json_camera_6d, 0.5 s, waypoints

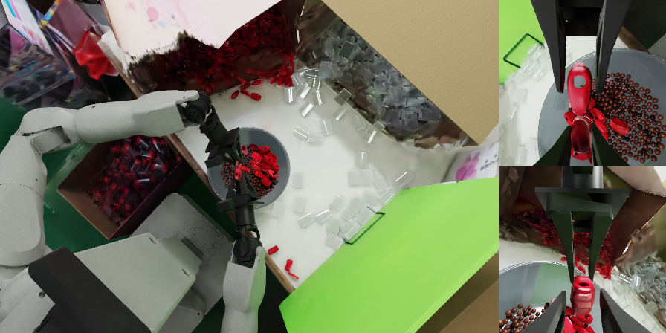R -29 31 1022, -13 -96 23, 84 -23 -50, 30. L -35 -17 1038, 50 67 54, -84 25 47, 18. Camera 1225, -1 -11 -99
{"right": {"position": [-0.029, 0.031, 1.022], "rotation": [-0.531, -0.128, -0.837, 0.837, -0.233, -0.495], "gripper": 0.030}, "left": {"position": [-0.035, -0.017, 1.038], "rotation": [-0.185, 0.697, -0.693, -0.845, 0.248, 0.474], "gripper": 0.018}}

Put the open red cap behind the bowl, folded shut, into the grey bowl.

{"right": {"position": [-0.029, 0.030, 1.023], "rotation": [-0.532, -0.127, -0.837, 0.836, -0.237, -0.495], "gripper": 0.016}, "left": {"position": [-0.035, -0.017, 1.037], "rotation": [-0.185, 0.696, -0.693, -0.844, 0.249, 0.475], "gripper": 0.013}}
